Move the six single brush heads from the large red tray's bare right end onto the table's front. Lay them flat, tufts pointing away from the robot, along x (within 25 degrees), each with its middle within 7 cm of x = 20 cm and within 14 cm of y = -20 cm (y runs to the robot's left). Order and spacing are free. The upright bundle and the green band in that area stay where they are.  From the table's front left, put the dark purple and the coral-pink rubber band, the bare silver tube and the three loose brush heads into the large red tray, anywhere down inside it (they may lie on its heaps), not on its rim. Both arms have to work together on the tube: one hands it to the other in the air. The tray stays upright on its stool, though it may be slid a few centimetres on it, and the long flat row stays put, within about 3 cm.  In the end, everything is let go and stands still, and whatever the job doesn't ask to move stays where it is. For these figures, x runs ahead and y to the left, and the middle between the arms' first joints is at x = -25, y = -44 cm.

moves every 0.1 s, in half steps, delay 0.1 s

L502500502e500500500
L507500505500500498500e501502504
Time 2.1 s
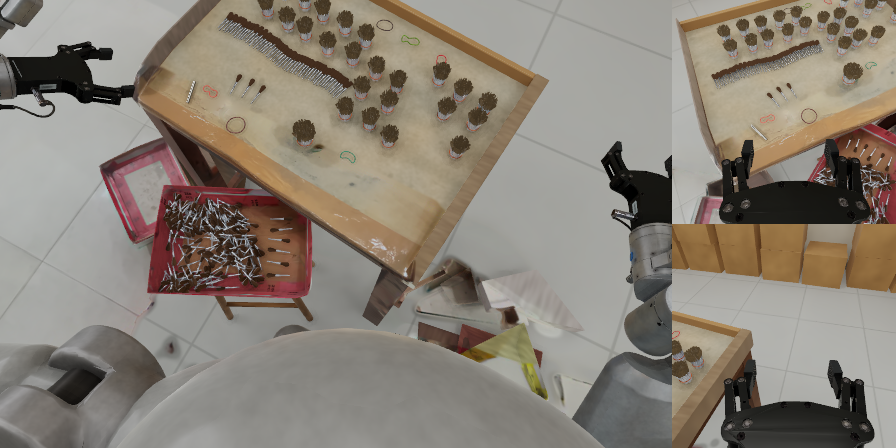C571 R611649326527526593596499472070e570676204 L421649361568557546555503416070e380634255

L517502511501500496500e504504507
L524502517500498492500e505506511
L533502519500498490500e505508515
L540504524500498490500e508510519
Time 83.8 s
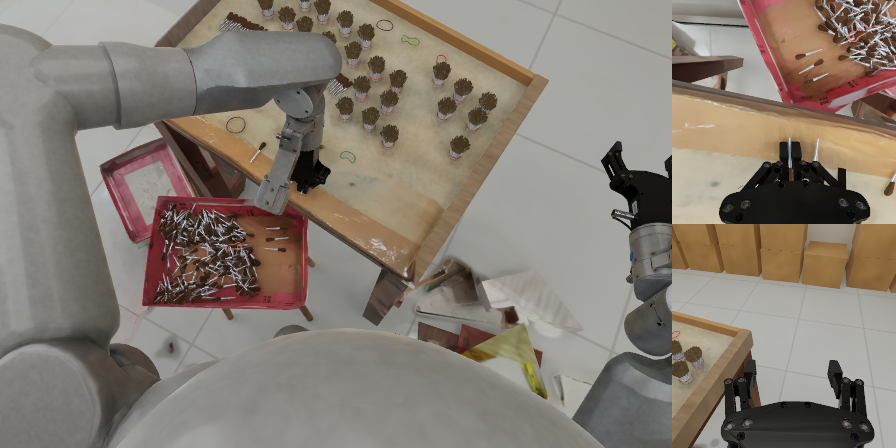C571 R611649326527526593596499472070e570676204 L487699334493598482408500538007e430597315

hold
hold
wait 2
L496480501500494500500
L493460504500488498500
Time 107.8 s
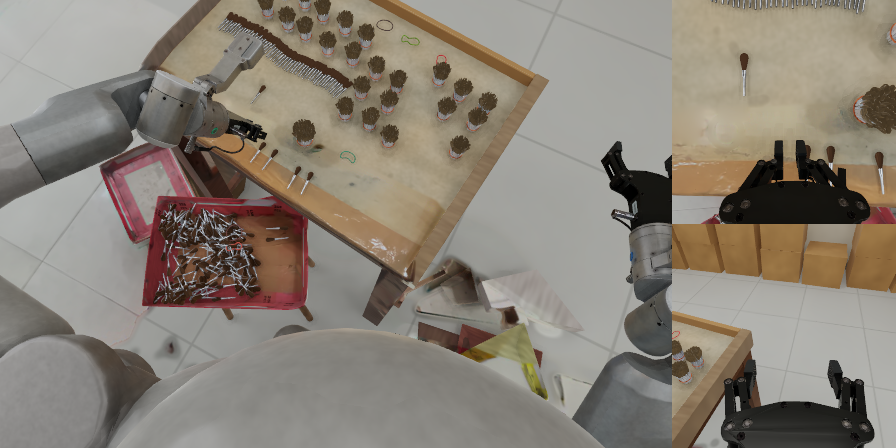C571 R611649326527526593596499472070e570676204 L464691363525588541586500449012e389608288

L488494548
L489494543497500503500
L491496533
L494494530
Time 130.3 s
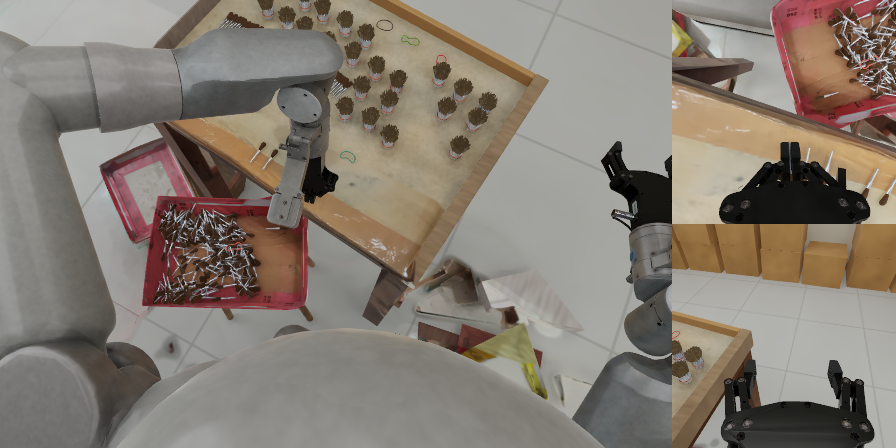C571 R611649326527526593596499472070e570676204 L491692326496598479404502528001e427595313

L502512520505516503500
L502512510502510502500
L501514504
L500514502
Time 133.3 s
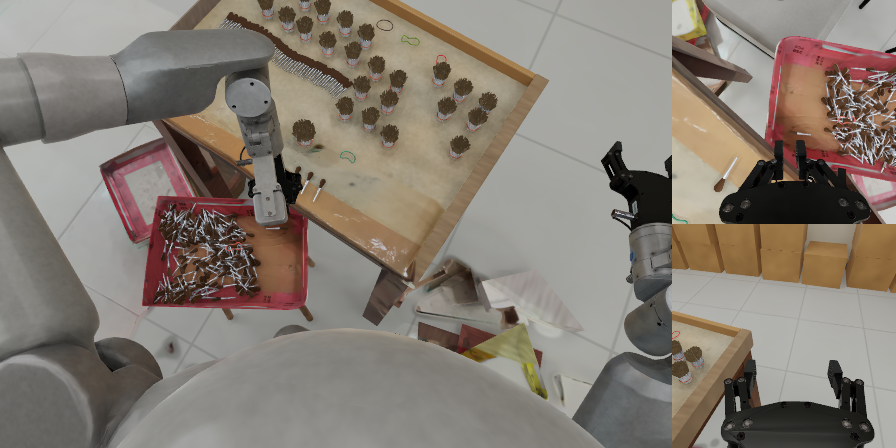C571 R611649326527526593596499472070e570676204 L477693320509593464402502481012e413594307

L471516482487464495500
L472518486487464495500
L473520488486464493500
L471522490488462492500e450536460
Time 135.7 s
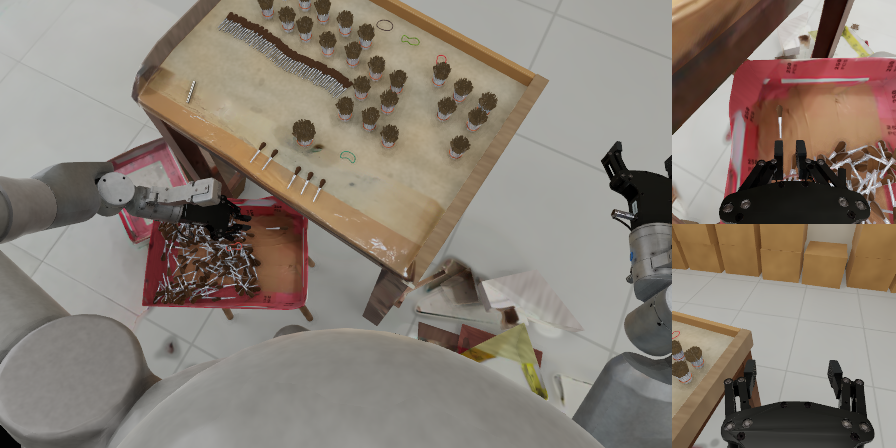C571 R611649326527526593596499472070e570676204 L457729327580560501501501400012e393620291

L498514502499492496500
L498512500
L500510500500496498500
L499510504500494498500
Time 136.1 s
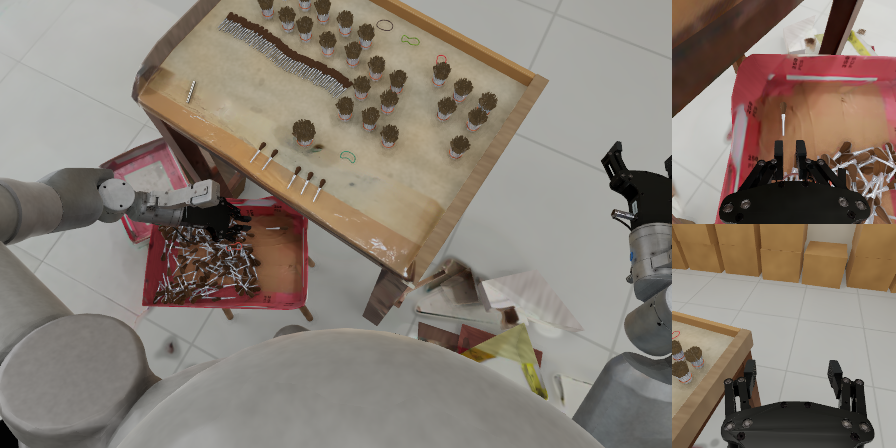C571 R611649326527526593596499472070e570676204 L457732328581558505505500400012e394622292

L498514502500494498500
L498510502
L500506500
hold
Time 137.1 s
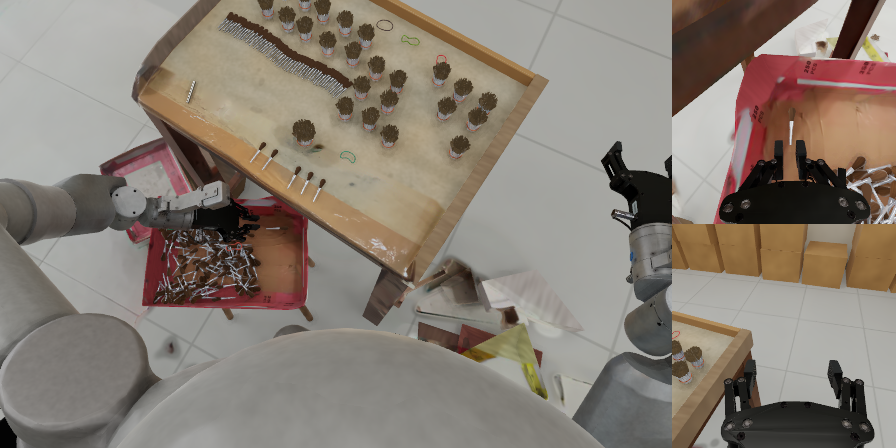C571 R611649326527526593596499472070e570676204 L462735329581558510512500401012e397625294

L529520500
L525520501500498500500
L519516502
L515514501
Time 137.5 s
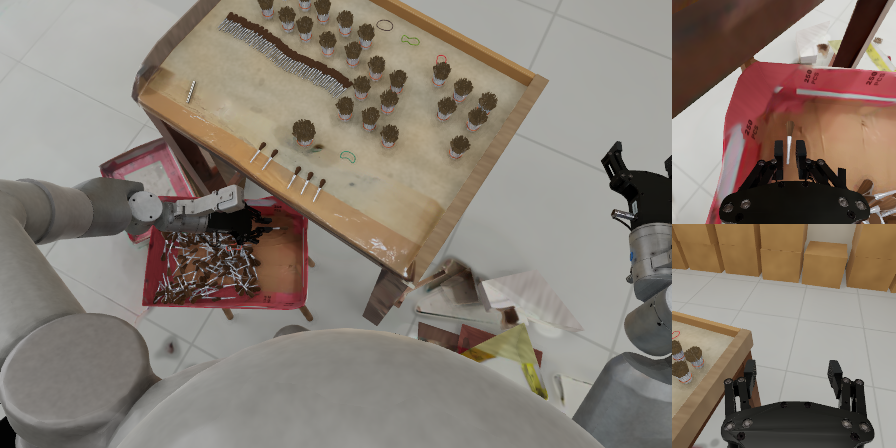C571 R611649326527526593596499472070e570676204 L467739329581557510513500401012e400628296

L511512502500498500500
L511508502
L506508501
L504510501
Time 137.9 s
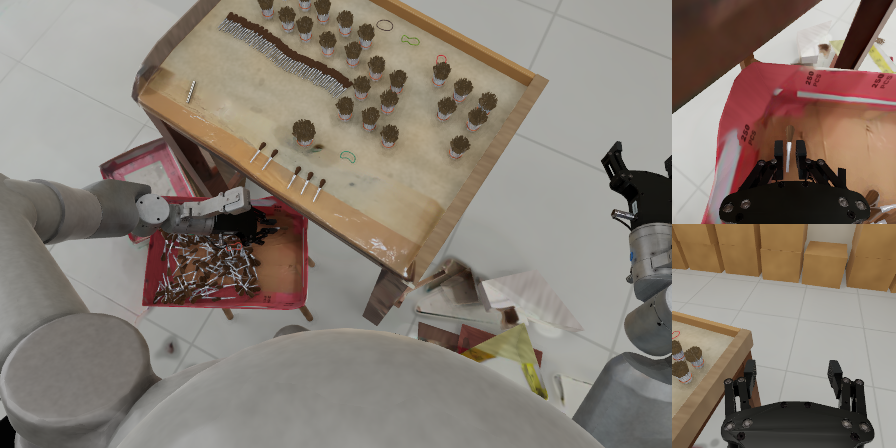C571 R611649326527526593596499472070e570676204 L469741329581558511513500401012e402630297

L502512502
L502508502
L502504502
hold
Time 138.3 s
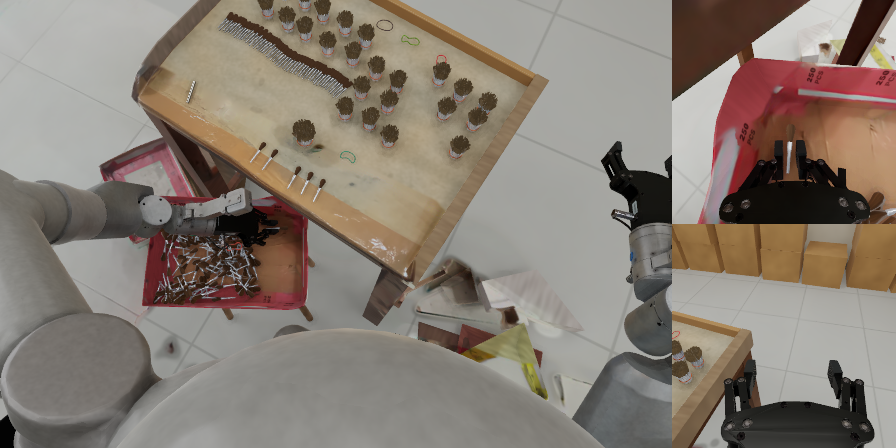C571 R611649326527526593596499472070e570676204 L470743329581557511514500401012e403631297

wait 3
L500502500500498500495
L500504500500498500495
L500504498
hold
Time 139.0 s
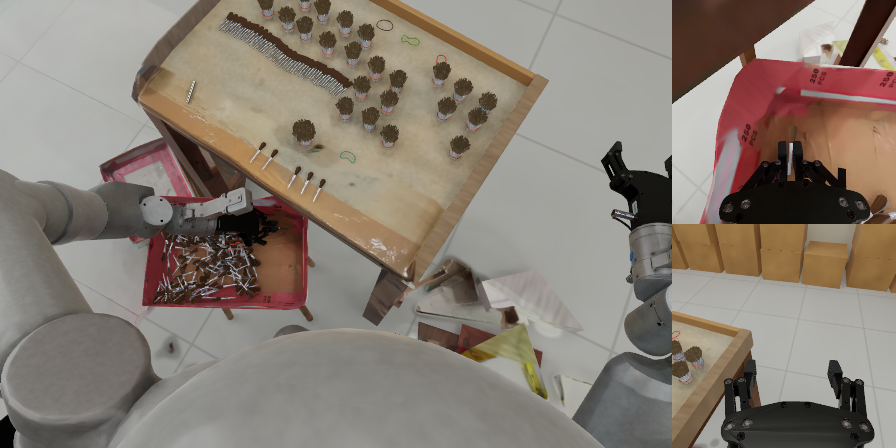C571 R611649326527526593596499472070e570676204 L470743330581557512515500401005e403632297

L499502496
L499502496
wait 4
L499502496498502500496
hold
hold
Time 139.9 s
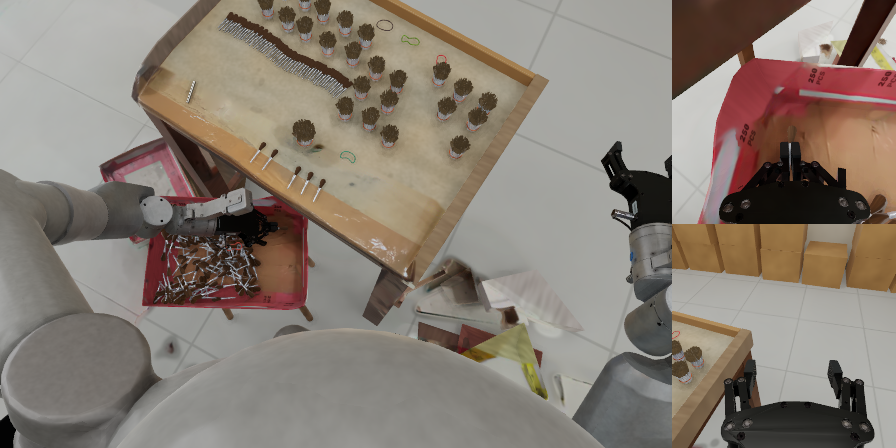C571 R611649326527526593596499472070e570676204 L470743329581557511514500401002e403632297

hold
L492488500
L485474497
L467448501
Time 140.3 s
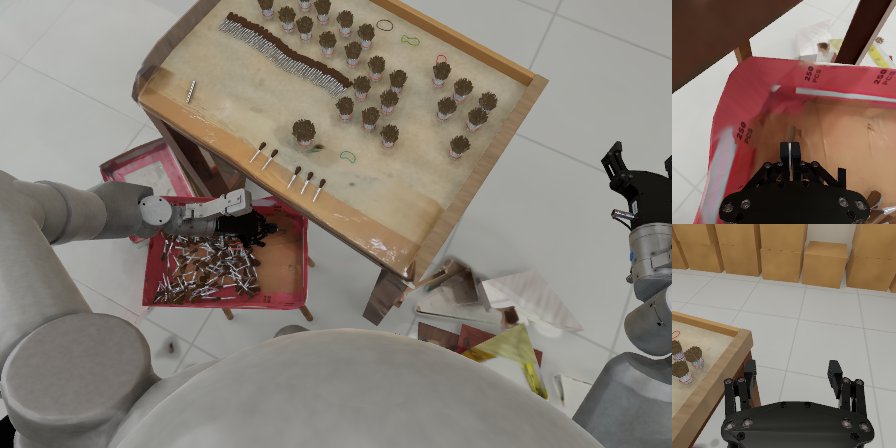C571 R611649326527526593596499472070e570676204 L469742328581558510513499401002e402630296

L455432502
L467454507
L490480510
L505492505
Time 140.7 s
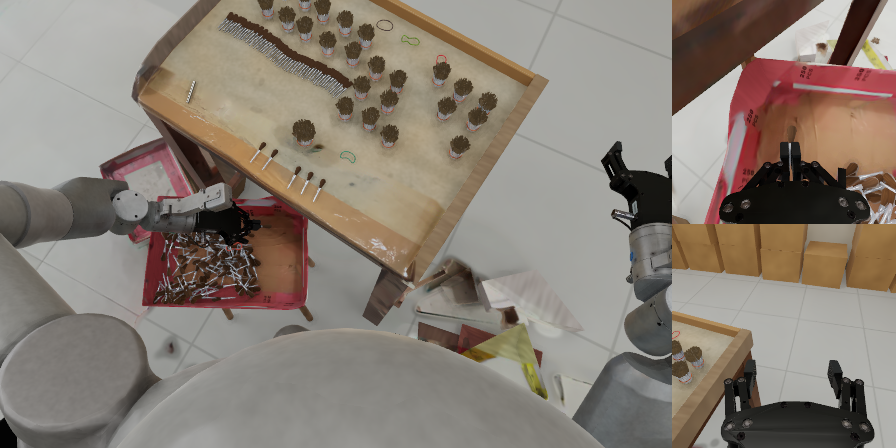C571 R611649326527526593596499472070e570676204 L462734328581558511514499401002e395623293

L505494505
L503494505
L501496504
L501498504
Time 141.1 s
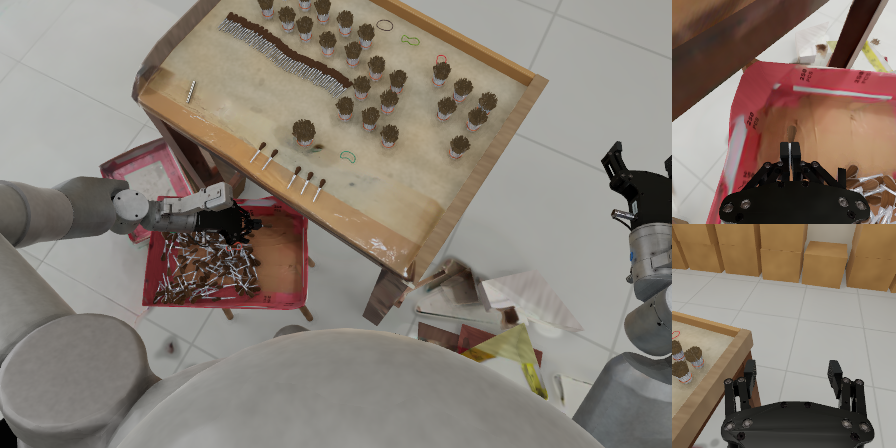C571 R611649326527526593596499472070e570676204 L463734328581558511514499401002e394622292

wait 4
L496476499500496502499
L493454497499492506499
L488414501498484509499
L486388503498480511499
L482374510499476513499
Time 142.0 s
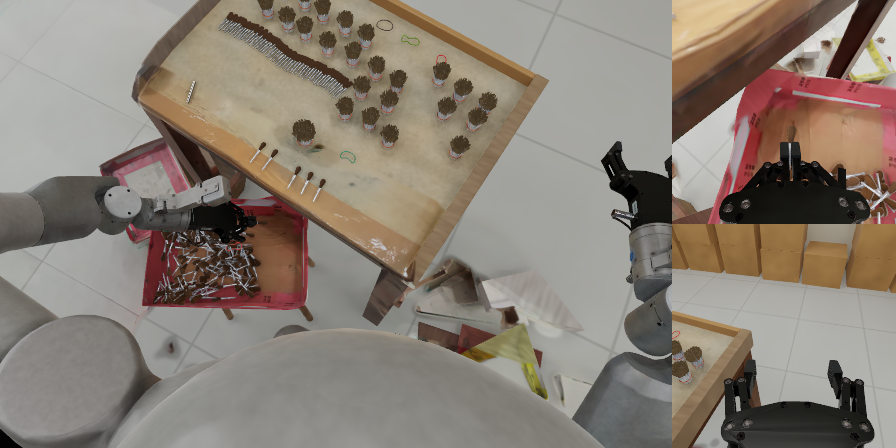C571 R611649326527526593596499472070e570676204 L460721327575564516523498403002e385614280

L480372513497476515499
L477384524491474516499
L474396532490472519499
L483418536489472517499
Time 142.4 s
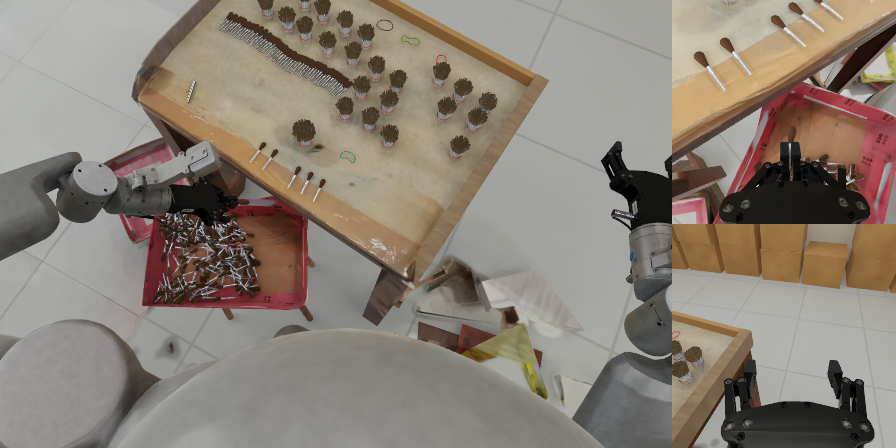C571 R611649326527526593596499472070e570676204 L455701330563574523539496408002e377607262

L492436539489472515499
L512456538492468512499
L534464535495464507499
L554478523500466502499
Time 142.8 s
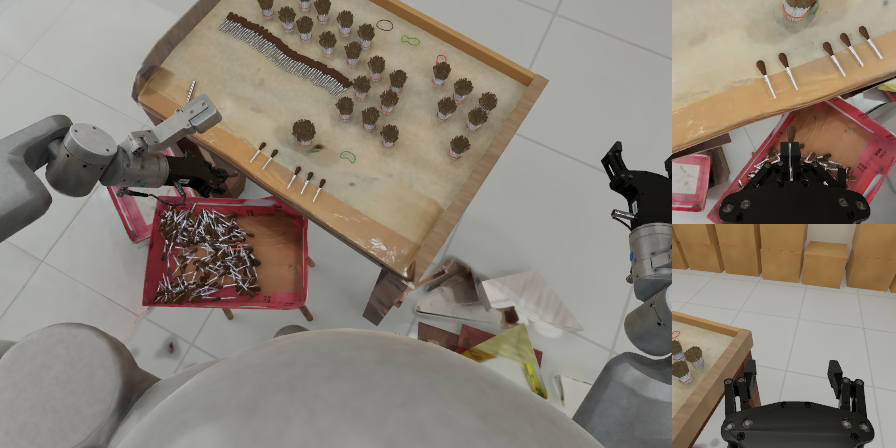C571 R611649326527526593596499472070e570676204 L454690338548582531561494421002e376607260

L562484521506466501499
L570496513506466501499
L572500511506470501499
L549504501504484501499
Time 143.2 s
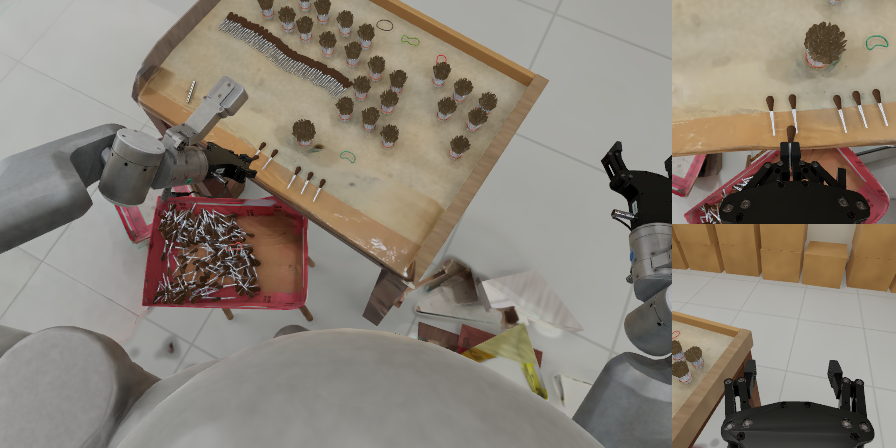C571 R611649326527526593596499472070e570676204 L465688343537581546581497441002e379609269

L539512500504488501499
L531520503504484499499
L536524496500488500499
L528522498500490502499
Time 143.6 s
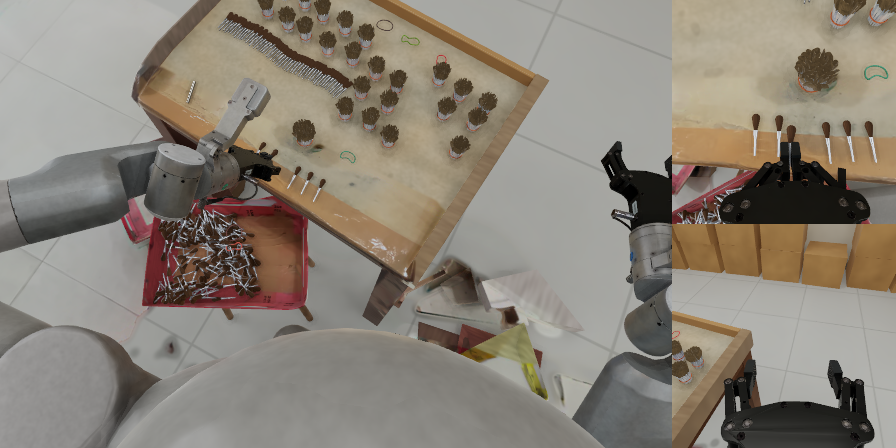C571 R611649326527526593596499472070e570676204 L474690345530579553588499452002e384610281

L523516501502492502499
L514514499
L505514497498498500499
L500514498
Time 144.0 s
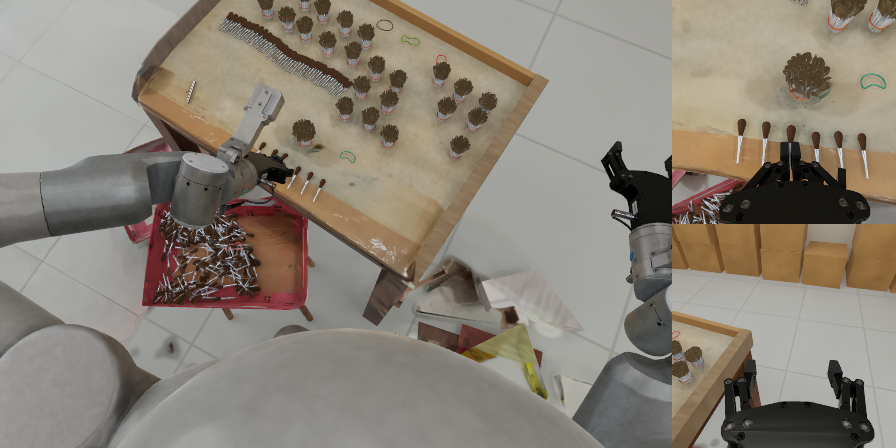C571 R611649326527526593596499472070e570676204 L477692345528579555590500456002e388611286

L500514500500498500499
L500514500
L500516498
L502514500500498502499
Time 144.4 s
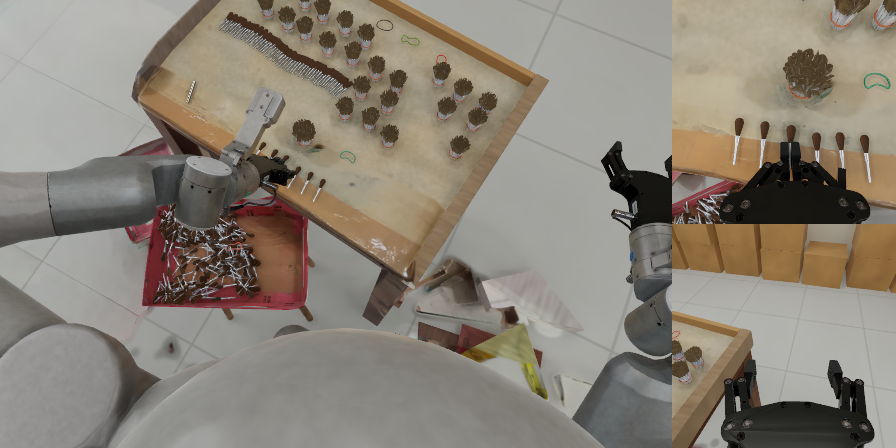C571 R611649326527526593596499472070e570676204 L477695345527578556590499457002e389612288

L502510500
L500506498
L498504498
hold
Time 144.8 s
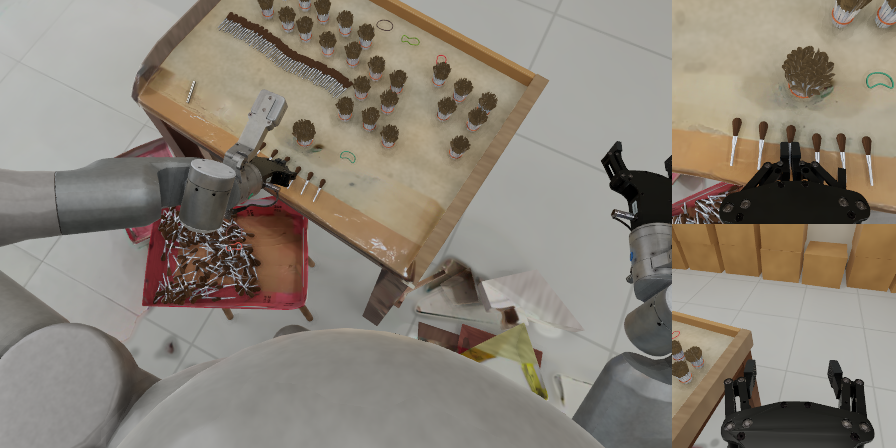C571 R611649326527526593596499472070e570676204 L477696345526579556591500457002e390612289

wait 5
L500500500500500500514
L500500500500500500512
L500500500500500500509
hold
hold
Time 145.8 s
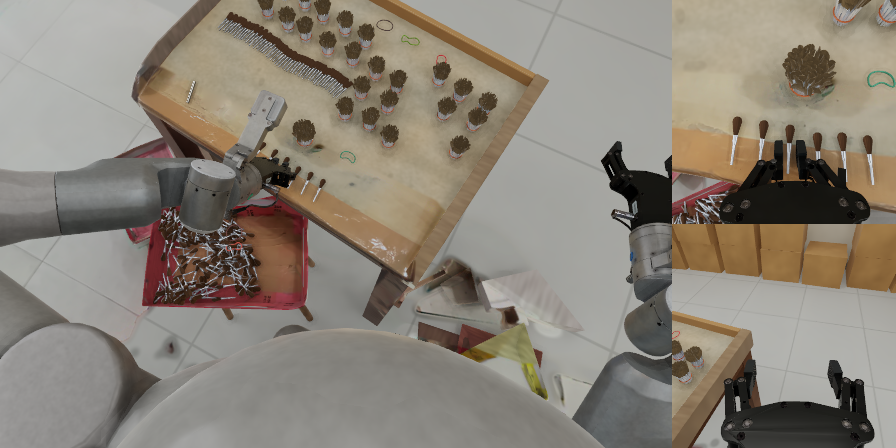C571 R611649326527526593596499472070e570676204 L477696345526579556591500457012e389612288

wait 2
L491482504
L483464508
L466464522498496498500
L448476534498494498500
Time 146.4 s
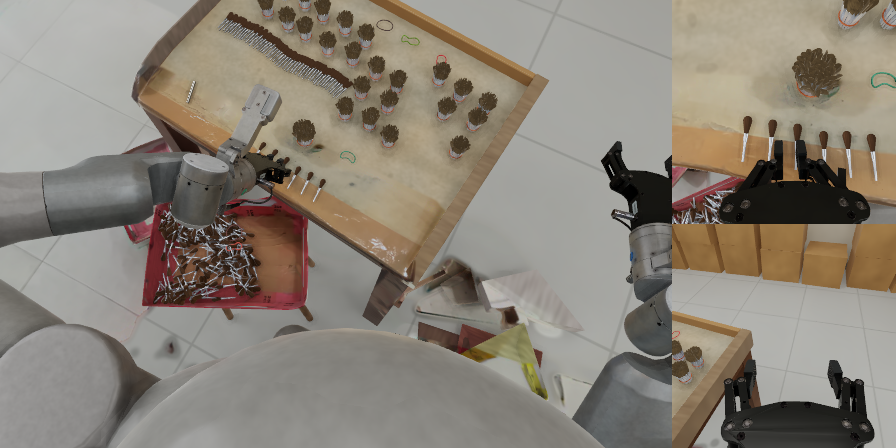C571 R611649326527526593596499472070e570676204 L474692346526580555591500458012e387611285

L441484538500494500500
L441492538500494500500
L439500538498492498500
L439504538498492500500
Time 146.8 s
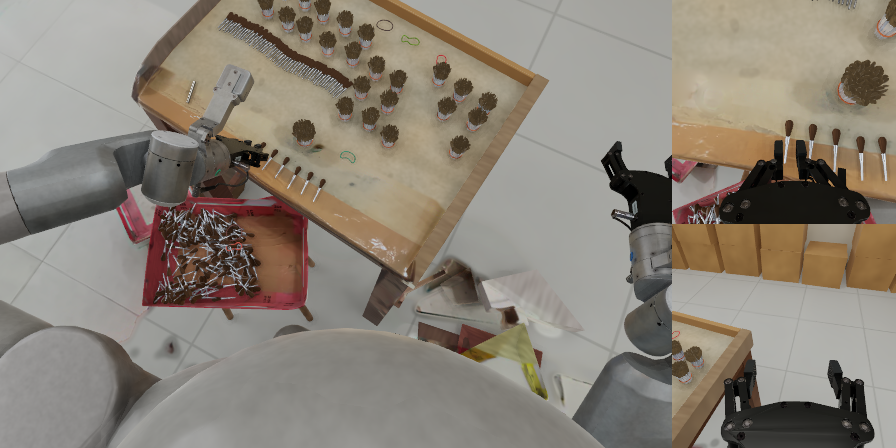C571 R611649326527526593596499472070e570676204 L464691353524580555592499461012e383610279

L439500538500492500500
L437498540502492500500
L439496540502490500500
L441492540502488500500
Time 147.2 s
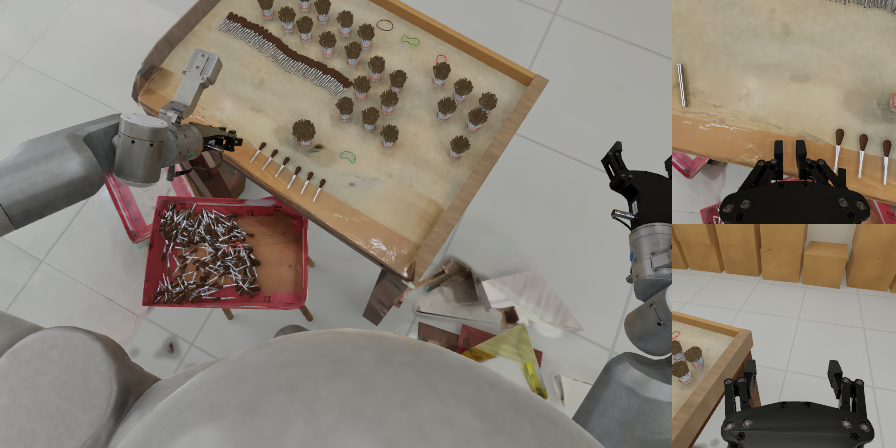C571 R611649326527526593596499472070e570676204 L450692361521580556594499467012e381610274

L442488541504486499500
L443488541506486499500
L451490537506488499500
L458490532504490499500
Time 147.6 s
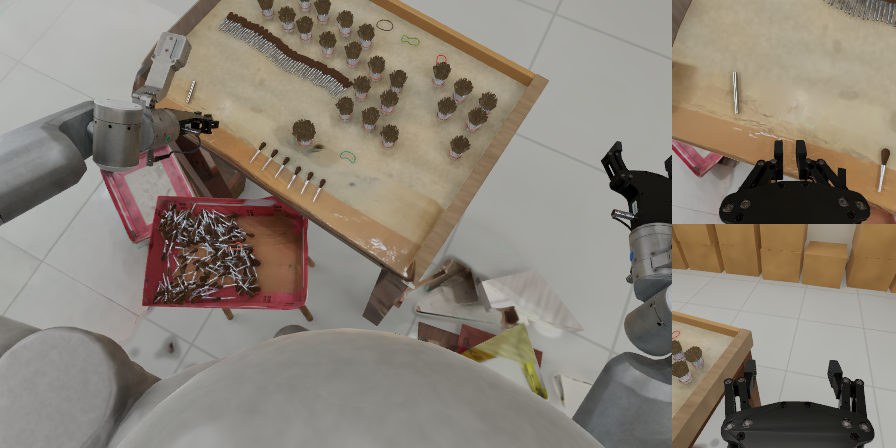C571 R611649326527526593596499472070e570676204 L440690368516579559597499474012e380610273

L467492526504492499500
L474492520502494500500
L479494517502496500500
L483494516502496500500
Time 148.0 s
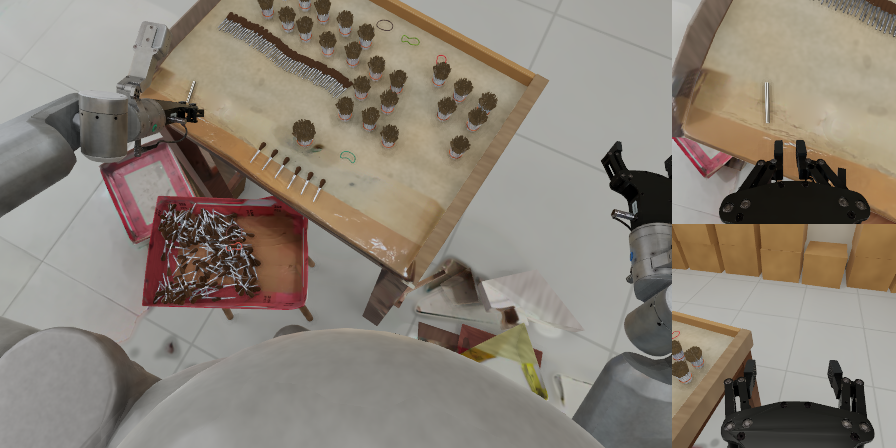C571 R611649326527526593596499472070e570676204 L433689373513578561598500480012e380610272

L488496511
L492496508
L493496508502498500500
L492496508
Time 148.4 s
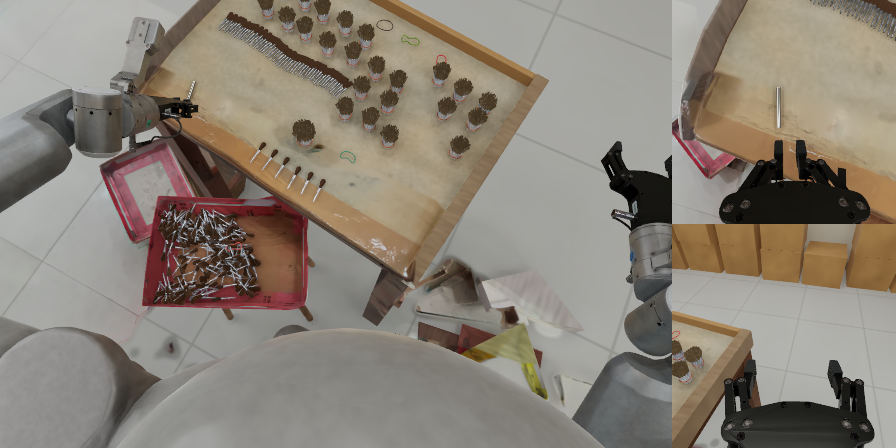C571 R611649326527526593596499472070e570676204 L431689374512577562598500481012e380610272

L492496508502498500500
L492498508
L493498506502498500500
L497498503
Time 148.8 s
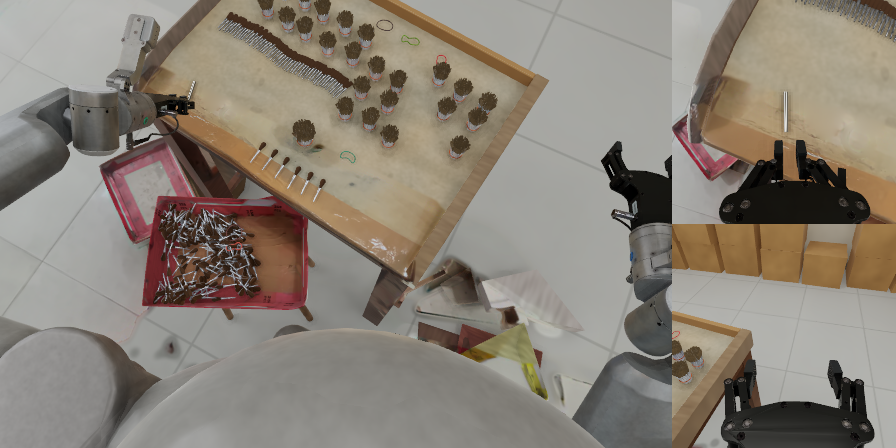C571 R611649326527526593596499472070e570676204 L429689376511576563598500482012e380610272

hold
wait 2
L505514513498500498507
L507526523498500498507
L508528525500500500505
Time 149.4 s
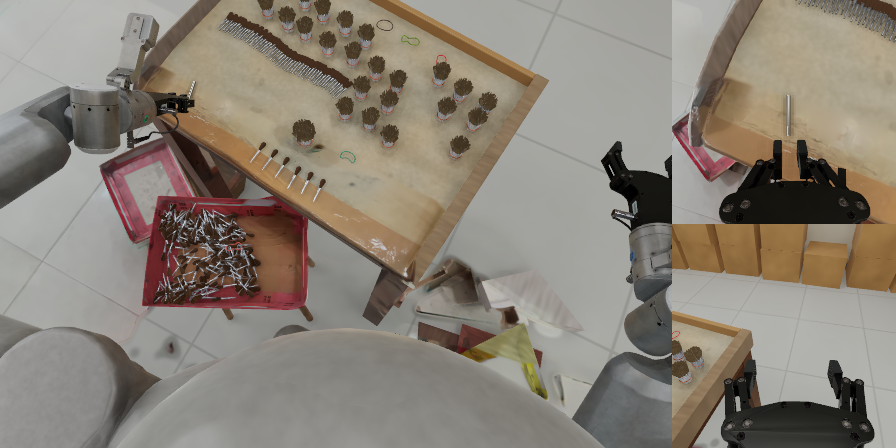C571 R611649326527526593596499472070e570676204 L429690378511577563599500483016e381610274

L504524520
L506520517
L505516513
L505512511
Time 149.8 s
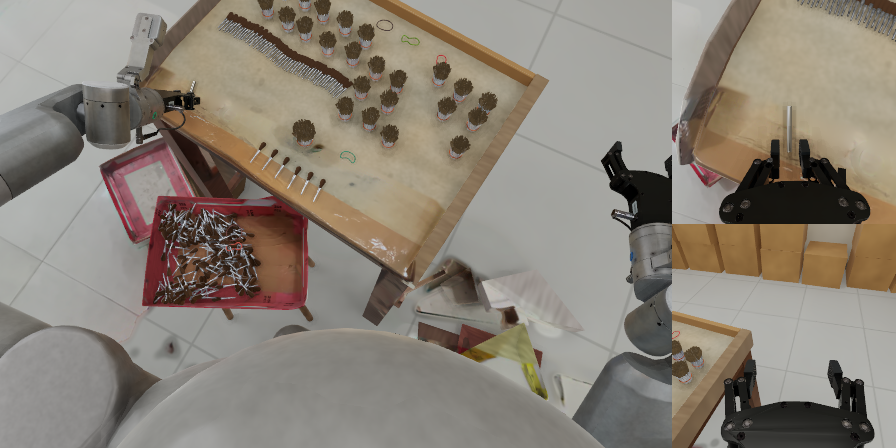C571 R611649326527526593596499472070e570676204 L430694382511577563599500483019e383610279

L501508506
L503508503
L502510502
L502512502
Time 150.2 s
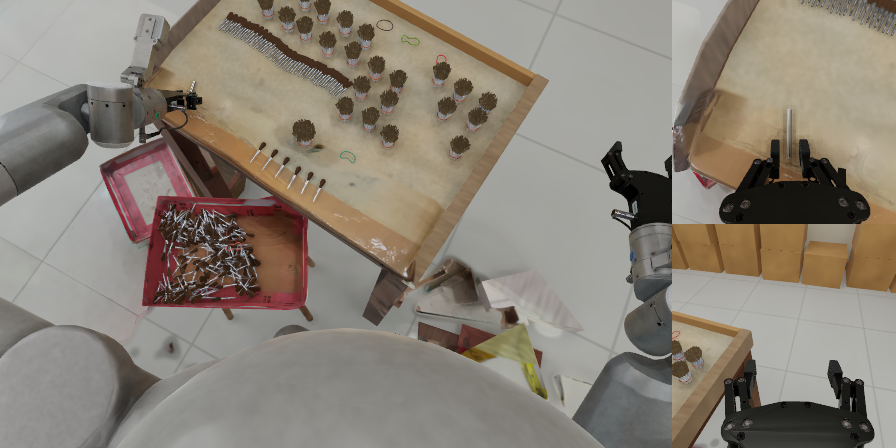C571 R611649326527526593596499472070e570676204 L430696383511577563599500483019e384610281

L500512502
L502510502
L502504502
hold
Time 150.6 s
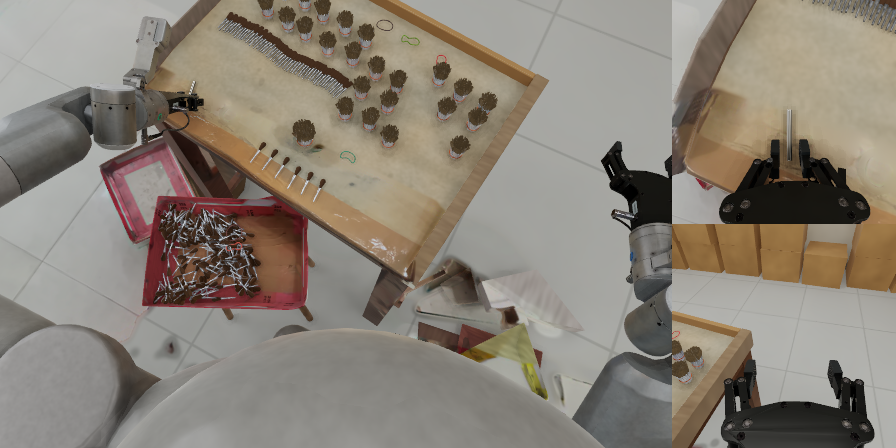C571 R611649326527526593596499472070e570676204 L430698383511576564599500483019e385610282

hold
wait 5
L500504498498500500490
L500506498498500500490
L502506498500500500493
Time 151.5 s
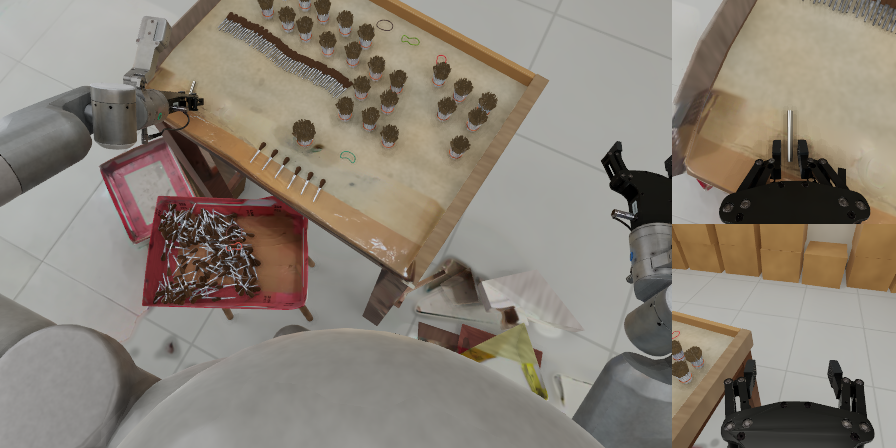C571 R611649326527526593596499472070e570676204 L430698383511577563599500483009e385610282

hold
L502502498
L502502498
L502502498
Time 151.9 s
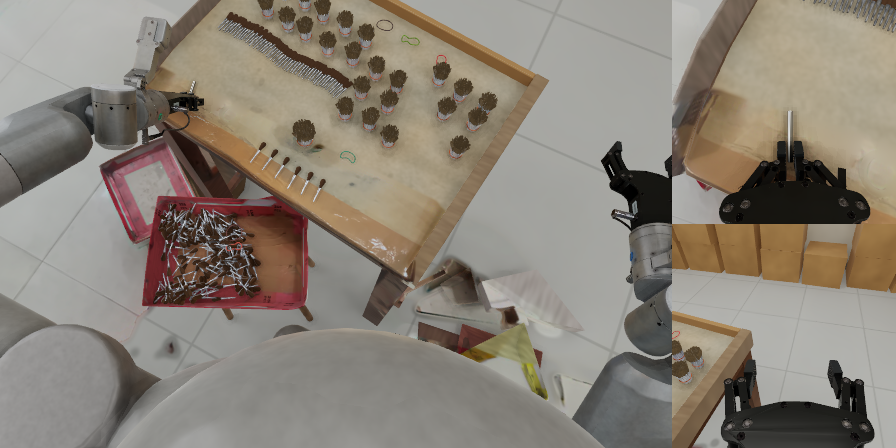C571 R611649326527526593596499472070e570676204 L430698384511576564599500484007e385611282

L502502498
L502502498
hold
L502502498498502500493
L502502498498502500493
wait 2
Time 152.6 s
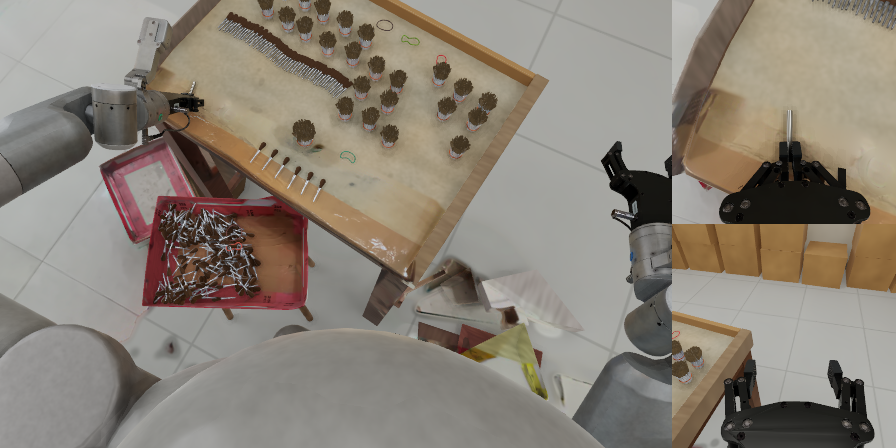C571 R611649326527526593596499472070e570676204 L430698383511577563599500483004e385610282

L499488494
L497474488
L493448479
L492428473
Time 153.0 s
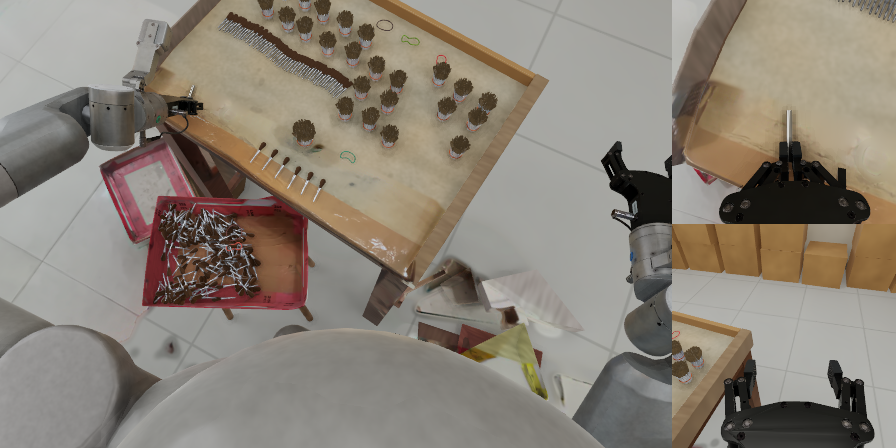C571 R611649326527526593596499472070e570676204 L430697380511578561598500482004e384610279

L495448487505498497498
L497474503505498497498
L499490506
L499490506
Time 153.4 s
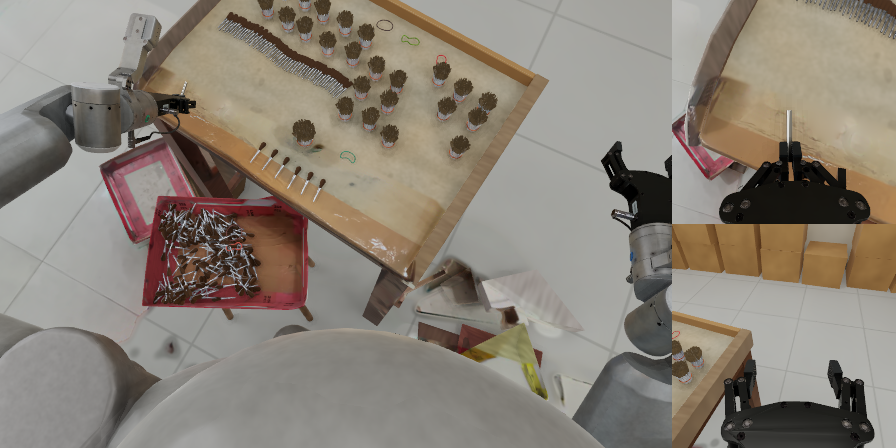C571 R611649326527526593596499472070e570676204 L429690377511577562598500482004e381610274

L499490506
L499490506
L499494506
L499496504
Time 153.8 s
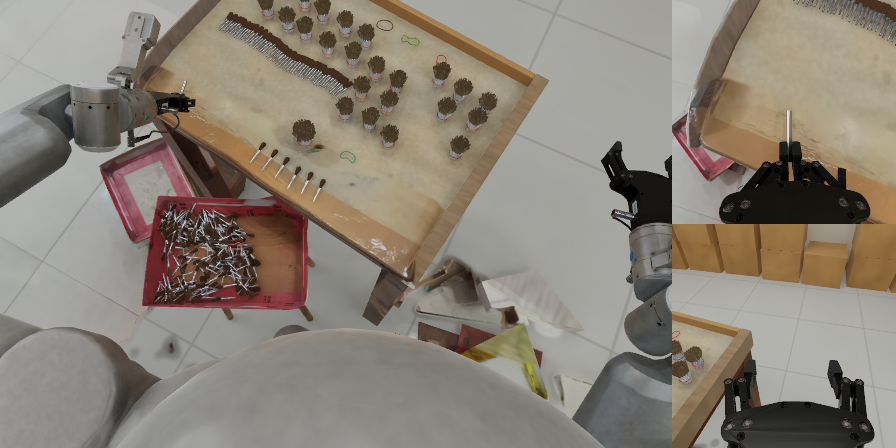C571 R611649326527526593596499472070e570676204 L429689377511577563598500483004e381610274

hold
hold
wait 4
R485504499498494500461 L510498490500508500498
R472506496498486500461 L520498479500516500498
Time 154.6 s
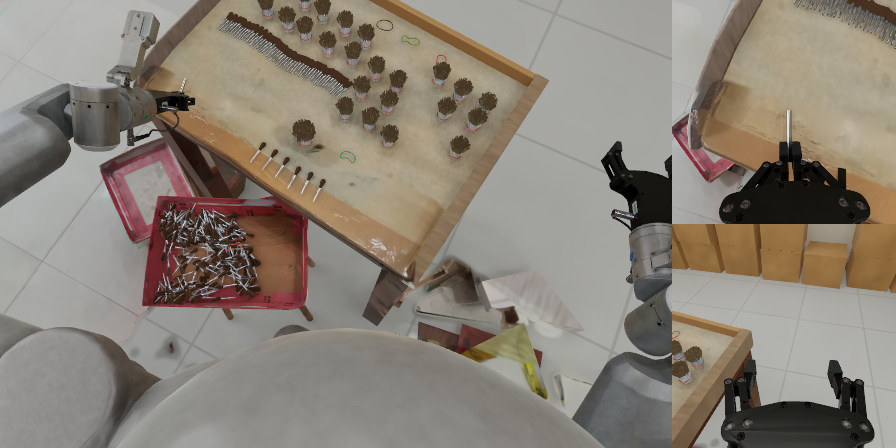C571 R611649326526526593596499473065e571676203 L430689377512577563598500482004e381610273

R449512493496476501471 L533498464500526500498
R439516491496470501491 L543498454500534500498
R432518490496466499500 L546498449500536500498
R432520490494468499500 L546496449500536500498
